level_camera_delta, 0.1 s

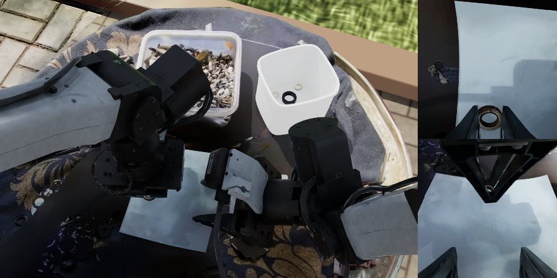R -12 682 308, -86 46 22, 19 -10 98, 49. L -91 680 327, 1 100 6, 100 0 -6, 19. Camera 699, -1 86 51, 100 1 0

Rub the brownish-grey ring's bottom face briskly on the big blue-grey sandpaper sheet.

R504528491493502493501 L500485500508499499495
